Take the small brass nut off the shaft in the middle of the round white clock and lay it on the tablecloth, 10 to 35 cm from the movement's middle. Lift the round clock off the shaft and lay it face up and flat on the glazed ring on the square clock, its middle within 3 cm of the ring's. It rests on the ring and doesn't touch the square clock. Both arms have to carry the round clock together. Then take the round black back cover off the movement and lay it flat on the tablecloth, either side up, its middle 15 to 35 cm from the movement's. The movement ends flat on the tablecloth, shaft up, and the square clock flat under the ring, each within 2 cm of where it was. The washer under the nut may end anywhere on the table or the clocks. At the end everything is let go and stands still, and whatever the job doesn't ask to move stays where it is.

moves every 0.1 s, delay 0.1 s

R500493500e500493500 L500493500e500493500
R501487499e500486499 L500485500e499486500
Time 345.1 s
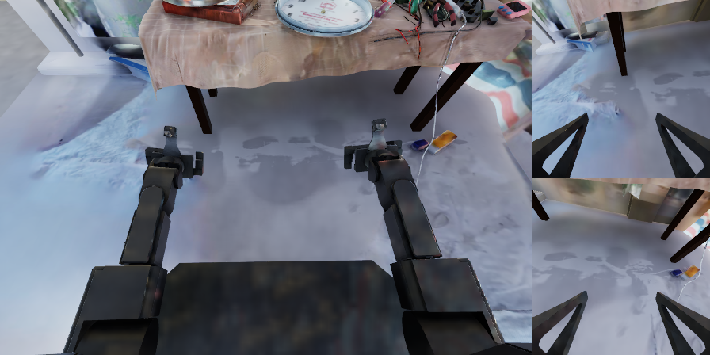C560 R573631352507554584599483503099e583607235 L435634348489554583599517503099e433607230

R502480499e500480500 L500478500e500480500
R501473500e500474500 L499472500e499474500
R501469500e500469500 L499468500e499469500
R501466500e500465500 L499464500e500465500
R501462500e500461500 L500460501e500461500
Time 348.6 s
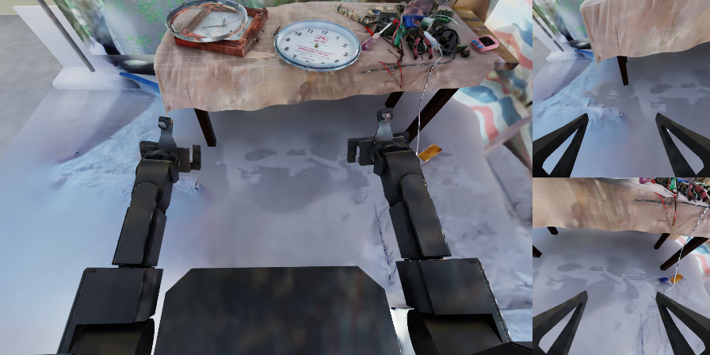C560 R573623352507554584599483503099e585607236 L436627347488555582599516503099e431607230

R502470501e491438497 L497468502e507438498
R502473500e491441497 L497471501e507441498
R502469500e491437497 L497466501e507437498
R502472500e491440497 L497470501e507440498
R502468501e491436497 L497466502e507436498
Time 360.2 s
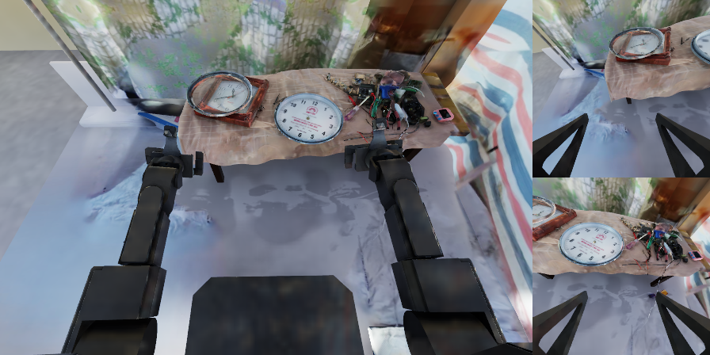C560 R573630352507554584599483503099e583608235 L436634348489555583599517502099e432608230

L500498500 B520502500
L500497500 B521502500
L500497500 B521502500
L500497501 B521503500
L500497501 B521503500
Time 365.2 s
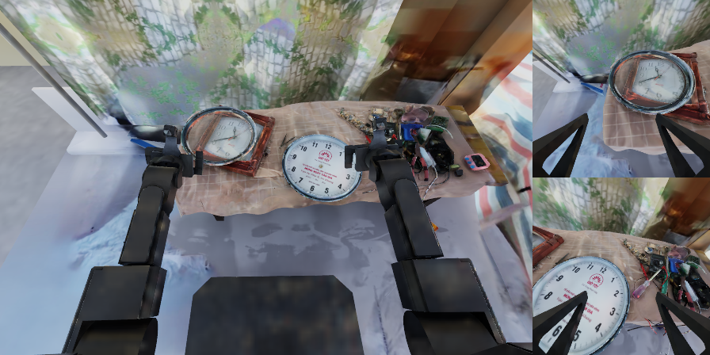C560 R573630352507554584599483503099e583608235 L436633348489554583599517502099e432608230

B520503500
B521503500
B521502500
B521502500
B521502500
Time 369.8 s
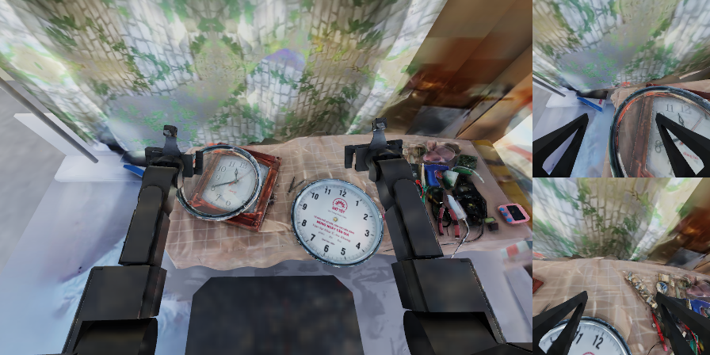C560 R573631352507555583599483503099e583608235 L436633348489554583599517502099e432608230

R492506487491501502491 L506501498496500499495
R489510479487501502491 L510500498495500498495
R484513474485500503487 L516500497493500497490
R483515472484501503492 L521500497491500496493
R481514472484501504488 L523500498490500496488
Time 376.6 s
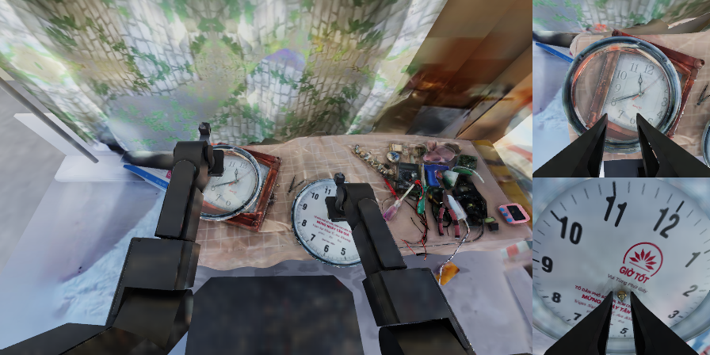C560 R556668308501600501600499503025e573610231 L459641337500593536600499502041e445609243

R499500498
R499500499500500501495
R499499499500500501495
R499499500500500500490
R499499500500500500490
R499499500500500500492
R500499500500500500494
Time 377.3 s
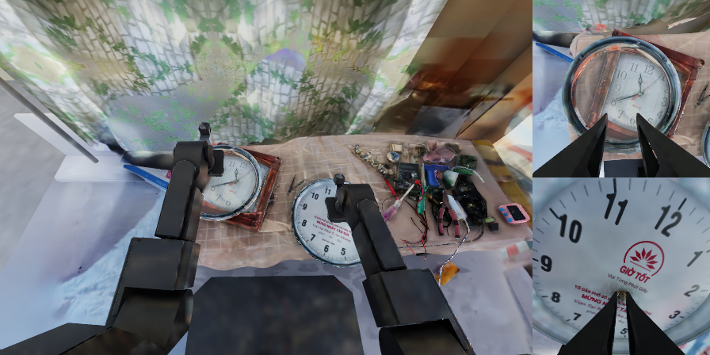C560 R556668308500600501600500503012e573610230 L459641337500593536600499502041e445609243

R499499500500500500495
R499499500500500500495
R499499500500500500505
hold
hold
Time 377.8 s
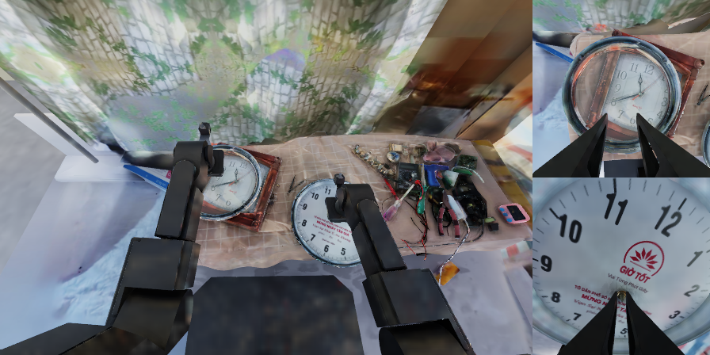C560 R556668308500600501600500503012e573610230 L459641337500593536600499502041e445609243

hold
R499493501
R500487501
R499477503504500501500
R499469503509500501500
R486474499510500500500
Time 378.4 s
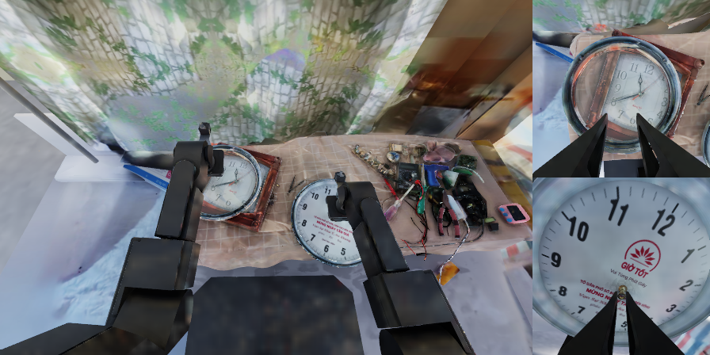C560 R555662308500600504600500504012e572611229 L459641337500593536600499502041e445609243

R473481497509501500500
R470488498506499501500
R462491498505498502500
R465494498505500500500
R456495495504499502500e484500497
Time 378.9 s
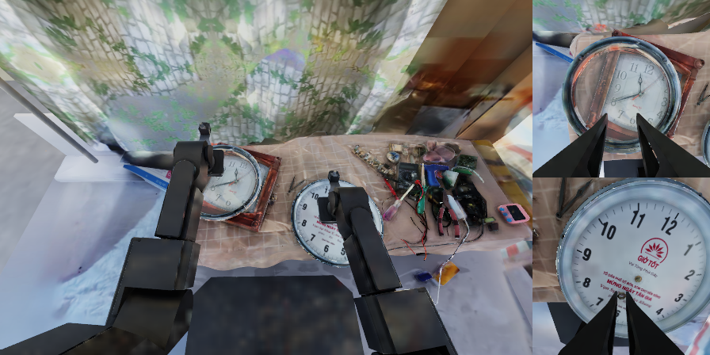C560 R545658306502599514600498502012e566611223 L459641337500593536600499502041e445609243

R466496495502499502500e493500500
R472495498503498500500
R469495498504500500500
R455496494504499502500
R465497494502499503500e490499501
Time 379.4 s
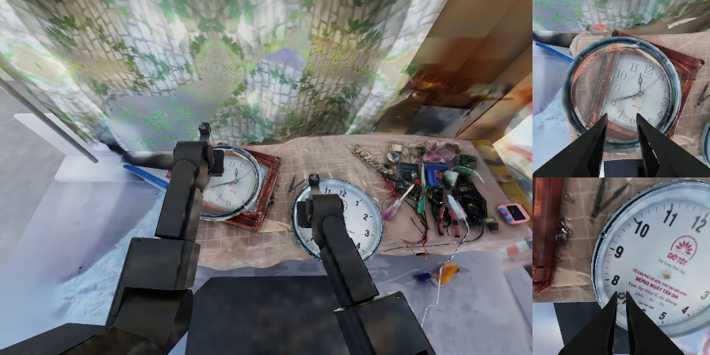C560 R528657303501598520600499502012e560612222 L459641337500593536600499502041e445609243

R470499494501499502500e496499505
R471500497503498499500
R465500496504498499500
R470498496
R476509494e498499509
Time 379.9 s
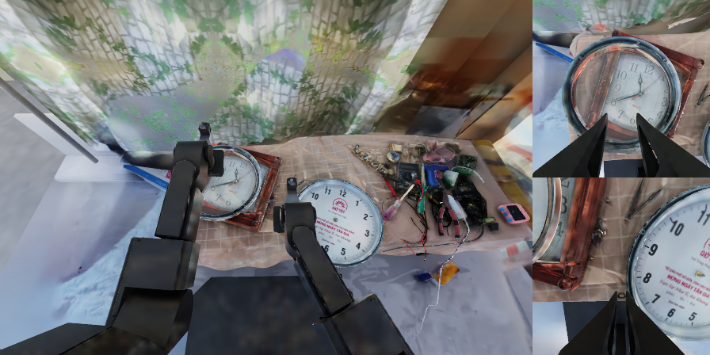C560 R513657301499597524600501503012e554612222 L459641337500593536600499502041e445609243

R486519498e506500513
R490521499500497498500
R497515503
R498512503
R499511504e510499515
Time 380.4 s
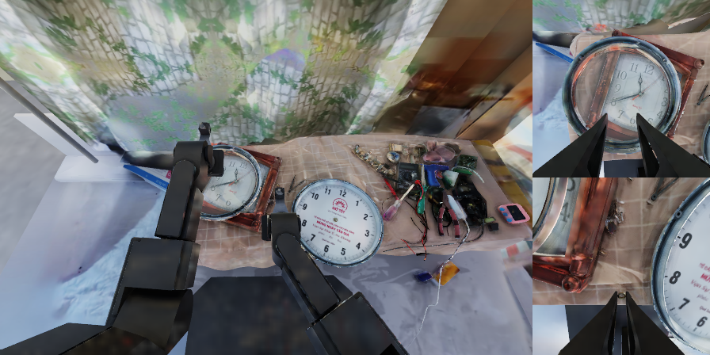C560 R510667298499597525600500503012e553612224 L459641337500593536600499502041e445609243

R500508505e512499518
R503505508502498497500
R504505505
R501506503
R500505504e508499512
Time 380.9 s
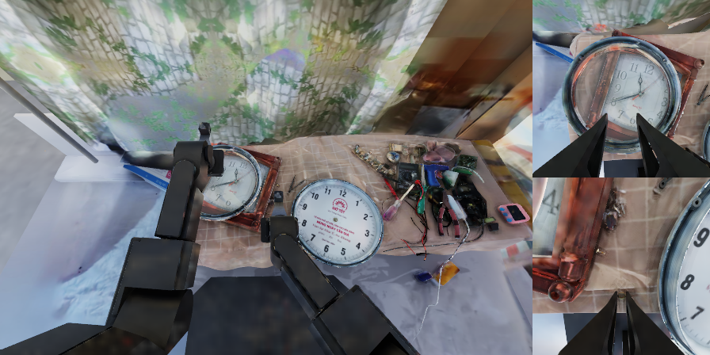C560 R509671298500597525600500503012e555612227 L459641337500593536600499502041e445609243

R500504505e510499514
R503500508502498498500
R504498506
R501498504
R502498504
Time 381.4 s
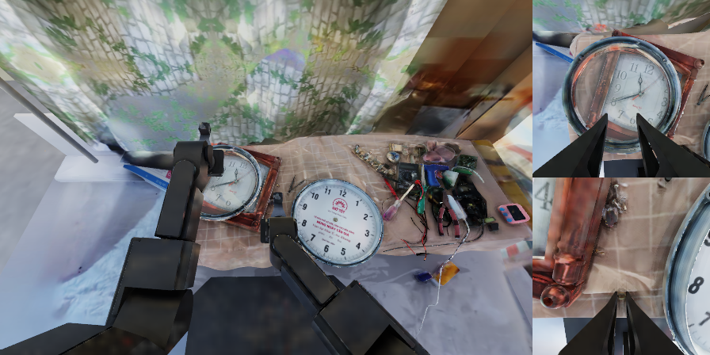C560 R509672298500597525600500502012e557612230 L459641337500593536600499502041e445609243

R502498504
R502498504
R502497504
R502498504
R501497504
R501497504
R501497504
R501497504
R501497504
R501498504
R501498502
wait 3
R500498500500500500514
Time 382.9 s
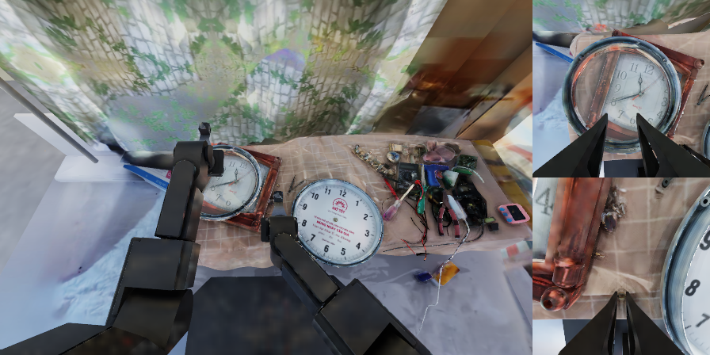C560 R509672299500597525600500503012e557612230 L459641337500593536600499502041e445609243

R500498500500500500514
R500498501500500500510
R500498500e507499507
R500490501e509498508
R501483503
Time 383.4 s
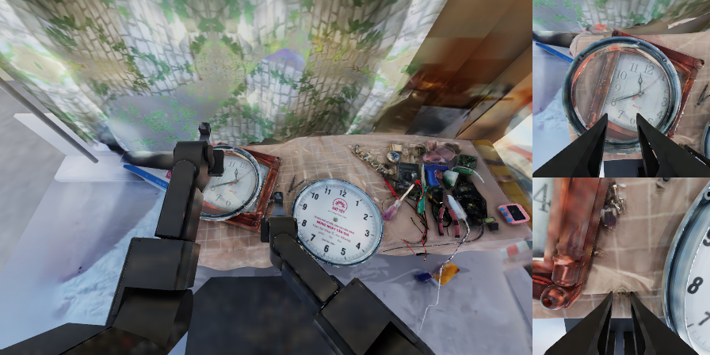C560 R509672298500597523600500502025e558612231 L459641337500593536600499502041e445609243

R499469505
R498461504
R498467505503499502500 Le494498502
R512476505503501501500 L504500498e495498501
R527481502502502500500e527497500 L507500497
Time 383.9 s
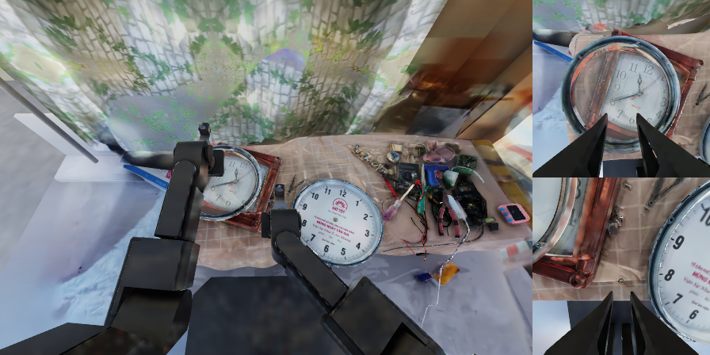C560 R510660299499597523600500503025e564611232 L459642337500593536600499503041e444608243

R530484502503502500500e529496498 L510500496499501500500
R531491501502502500505 L517502493499502500500
R530494500501503501505 L525504490499503500500
R536497499501504501500 L533504487499503499500
R530500497500503500500 L529504488499503498500
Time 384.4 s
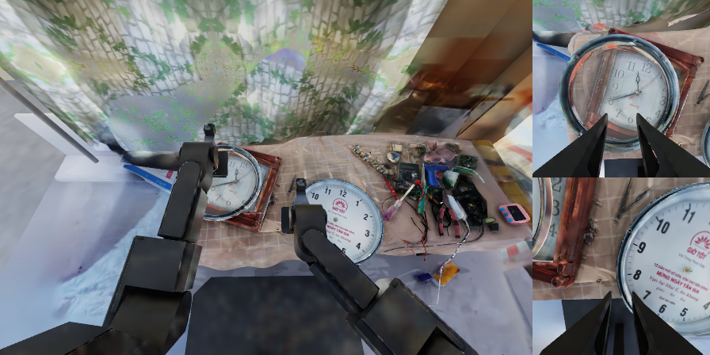C560 R527656301501596526600500498029e575610232 L464642336498594535600501501041e445608243

R528499496500503500500 L531506485499503498500e509502493
R529498498501503501500 L533505485499503499500e509501493
R539498497501504500500 L540506482499505499500
R531500496500503499500 L530504485499503499500
R527498497501503500505 L533504485499503498500
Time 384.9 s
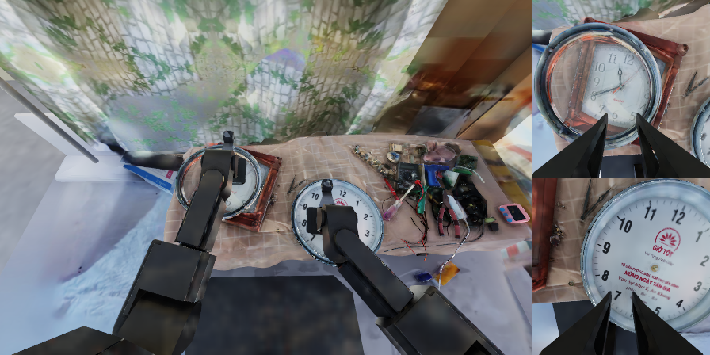C560 R542656301503596527600498494029e586607228 L477645331500594534600501496041e449609242

R529498498501503501505 L534504485499503499500
R541499497501504499500 L542506481498504498500e513501495
R531499498500503499500 L533505484498503498500e506500498
R527498497500502500500 L530507485498504499500
R529498498501503501500 L531508484498503499500
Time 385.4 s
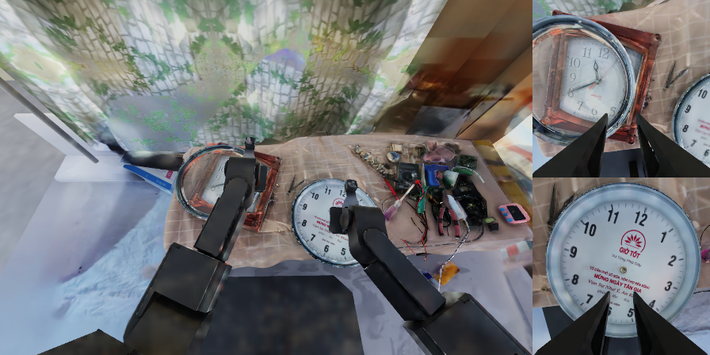C560 R554656301502596527600501491033e595604224 L488646328502594534600501492041e454610242

R542499497501504499500 L539510480497504499500
R530500496500503499500 L534508481497503498500e510500498
R528499497500503499506 L531507483498503499500e507499501
R530499497500503500506 L532506485499505500500
R542499496501504499500 L532508484498504500500
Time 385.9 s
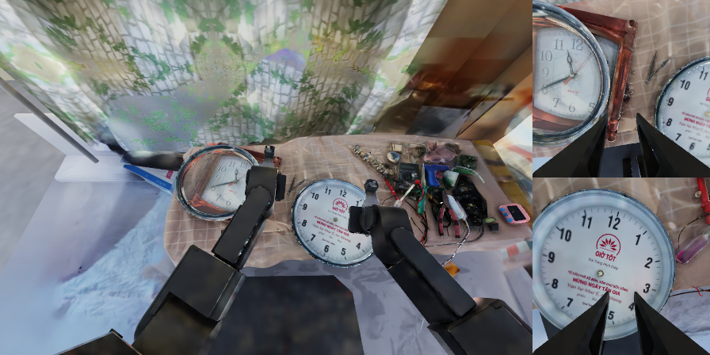C560 R570656301503596528599501486038e603600221 L502649322503595532599501487041e458610242

R532500496500503499500 L528505487498502499500
R528501495499503499500 L535505484498503499500e513498503
R527502496 L534507482498503499500e511497505
R534502495500504498500 L535506483498505500500
R527503495499504498500 L526502489498503499500
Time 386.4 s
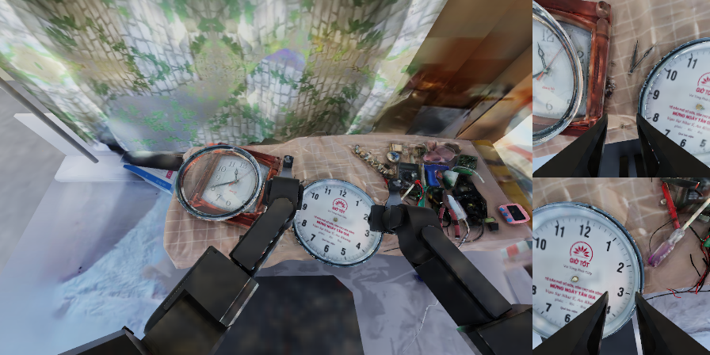C560 R585655302505595530598500483038e609596218 L513653316504596529599501484041e462609243

R513506494 L526502491499502498500
R507507496 L521504493e506497508
R507507496 L519506492499502499500e503496510
R507506496 L514503497500504501500
R506505496 L507502499
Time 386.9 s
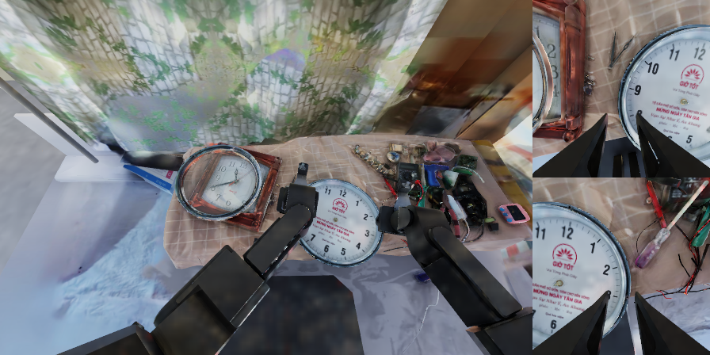C560 R587658302506595530598500482038e611594218 L522655313506596528598500480041e465609246

R506503496 L506504499
R504502496 L505505499e497497510
R504501496 L506505499e496496512
R504501496 L502503503502503502500
R504501496 L497503501
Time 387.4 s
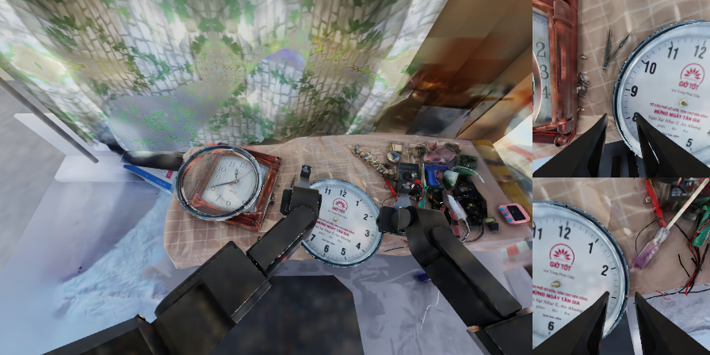C560 R588658302506595529598500482038e611594217 L524658313506596529598499480041e465608248

R503501496 L497502499
R503501496
R502501497
R502501497
R502501497
R502501497
R502501497
R501501498
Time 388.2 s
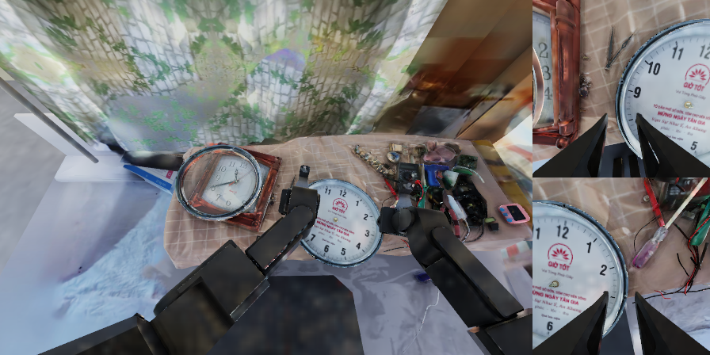C560 R589658301506595529598499481038e611594217 L523658313506596528598500481041e464608249

hold
hold
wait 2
R500504501 L499505501
R500509501 L498510502
R499513500 L496513502
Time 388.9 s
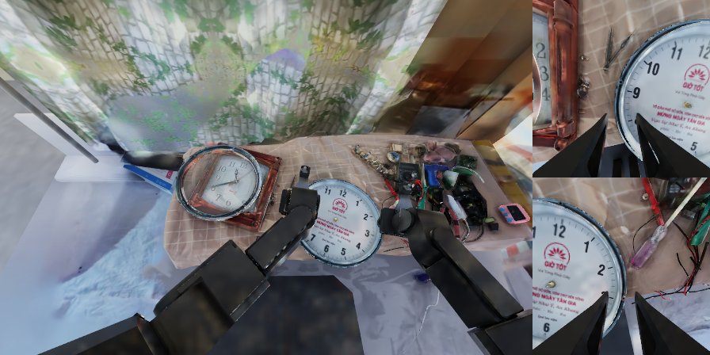C560 R590660301507595529598499481038e611594217 L524660313506596529598500480041e464608249

R498511501 L497512502
R494510501 L498509503e496496509
R492508503 L499506503e496496511
R492505504 L497501507
R493504505 L499503502
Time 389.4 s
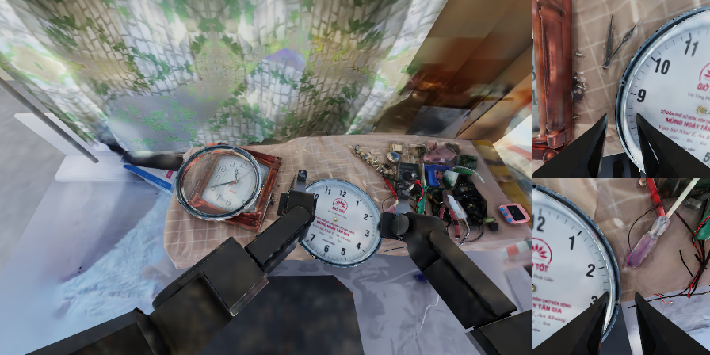C560 R592665300508596528598498480038e610595217 L523665314506596528598500480041e463607251

R492505505 L500506501
R491506504 L500507500
R491504504 L501504500e498496508
R491502503501500502494 L502500501500499499494e498496508
R492500504501500502494 L500496505502501501494
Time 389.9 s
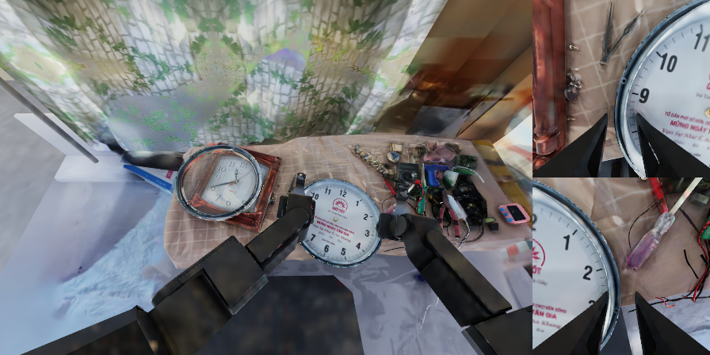C560 R592667300508595529598498480036e609595217 L523668313507596527598499480039e463607252

R492499503500500502488 L498497504501500501488
R493499502500500501488 L499497503501500500488
R494499503501500501488 L499497503501500500488
R494499503501500501488 L499497503501500500488
R495499502500500500489 L499497504501500500488
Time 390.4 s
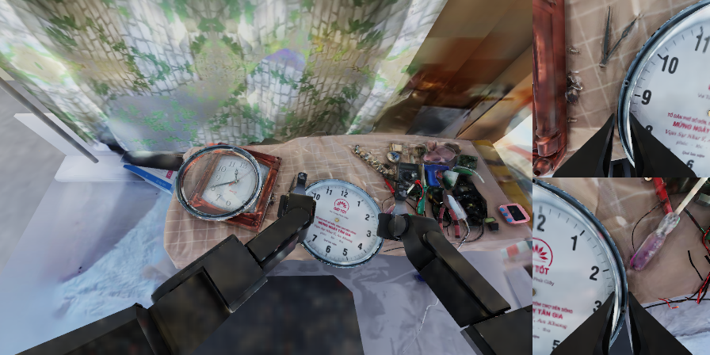C560 R590667301506595529598499481018e609595217 L523668313507596528598499479017e463606253

R496499502500500500490 L498497504501499500490
R496499503500500501494 L498498503501499500494
R496499502500500501494 L498497504501499500494
R496499503500500500494 L498498503501499500494
R496499503500500500504 L498498503501499500504
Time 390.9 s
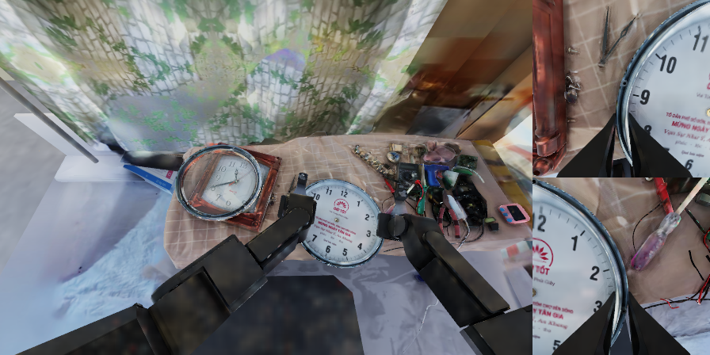C560 R590667301506595529598499481017e609596218 L523668313507596528598499480017e463606253

R496499503 L498498503
R496499503 L498498503
R496499503 L498498503
R496499502 L499498502
R496499501 L499498502
R496499501 L499498502
R496499501 L499498502
R496499501 L499498501
R496499501 L499498502
R496499501 L499498502
R497499501 L499498501
R497499500 L500498501
R497499500
R497499500
R498499500 L500498501
R498499500 L500498501
R498499500 L500498501
R498499500
R498499500
R498499500
R498499500
R498499500
R501494502 L502494503
R503490504 L505489505
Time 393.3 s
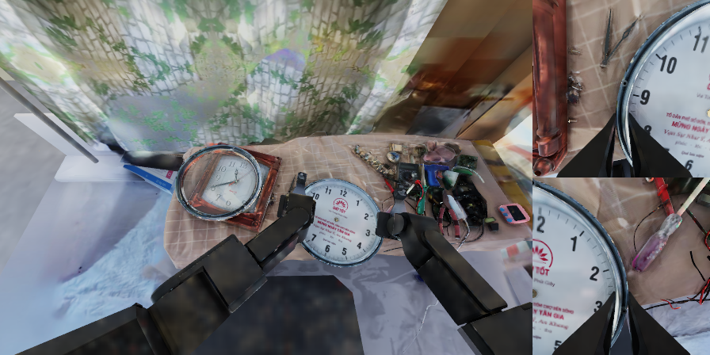C560 R590667301506596528598500480017e609596218 L523668313506596528598499480017e462606254

R504477504 L505475506
R505464504 L507463505
R498458509503499499500 L500458509503502498500e485494514
R491459511503499499500 L493459510503503498500e478493517
R479474514503499499500 L480473514503502498500
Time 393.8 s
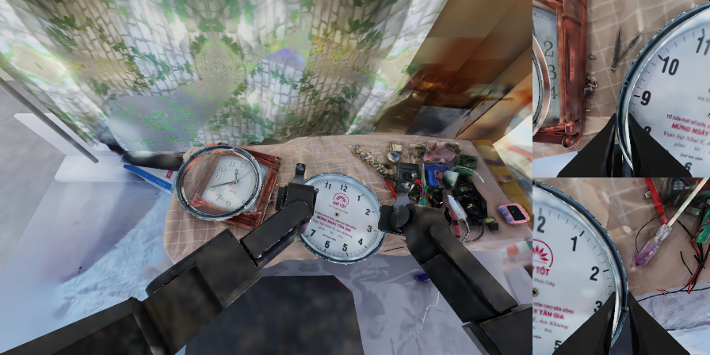C560 R586655302505596527598501479017e609596220 L519655315504597526598501481017e457605256

R472487517503498499500 L473487515503501498500
R466497515 L467496513
R479498509 L479497507
R480497510 L480496509
R476497511 L477496510
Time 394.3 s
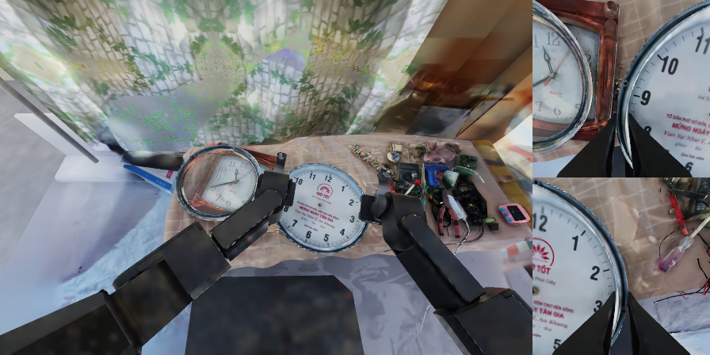C560 R573653307506596528598500480017e602600226 L506653320505596528598500481017e445603259

R467497516 L467495514
R477497512 L478496510
R480498511 L480496509
R476498511 L477497510
R466498515 L466496514
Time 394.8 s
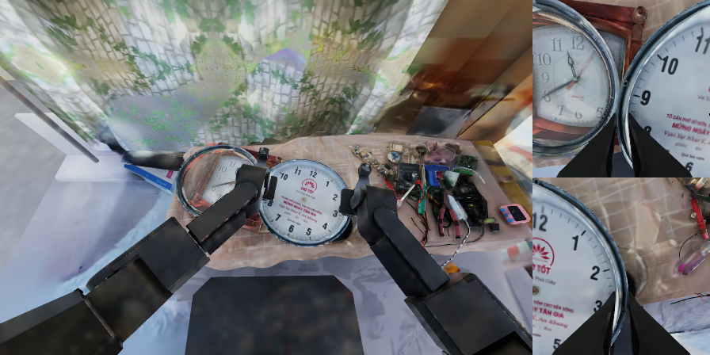C560 R558652312506596529598500480017e593604233 L492653325505596528598500480017e435601258

R478498512 L478496510
R480498511 L480496509
R476499511 L476498510
R466499515 L466498513
R478499511 L478498509
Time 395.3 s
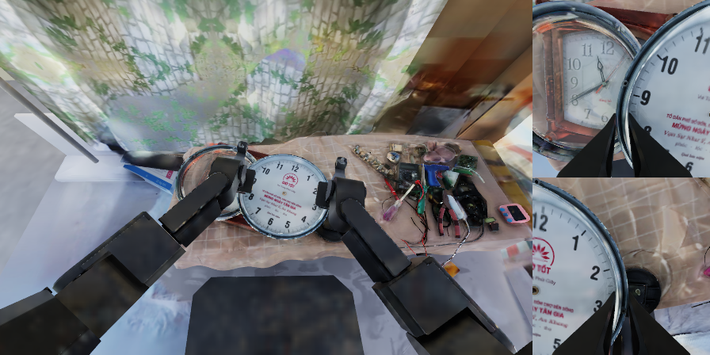C560 R543652318505595530598500481017e582607240 L476653331506596529598500480017e425598258

R480500510 L480499508
R476501510 L477501510
R465500514 L466500512
R477499511 L477498510
R479500510 L479499509
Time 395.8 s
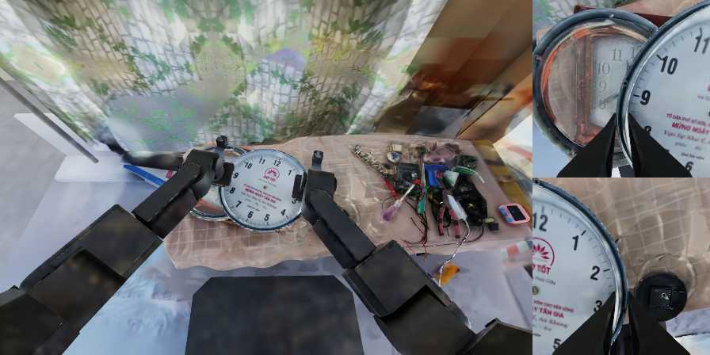C560 R529652323505595529598501481017e570608248 L462652336505596529598501481017e417594259

R476501510e482496519 L476501510
R465500514e475494525 L466500512
R477498513 L476499509
R479500510 L478500508
R476503509 L476503509
